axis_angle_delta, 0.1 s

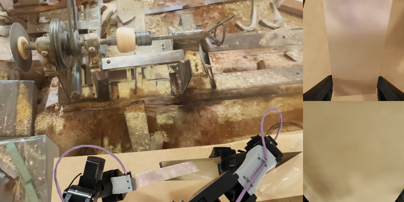R 152 -306 107, -2 43 -90, -100 0 2, 75. L 125 19 69, 10 -55 -83, -99 -14 -3, 50. Camera 80 -78 1011, 36 -3 -93, -7 -100 0

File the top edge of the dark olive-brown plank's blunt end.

right rotation: -0.96 -0.12 0.24 0.1; gripper: 3.4
left position: 0.1 1.4 -0.8; rotation: -0.74 0.08 0.67 2.7; gripper: 4.6
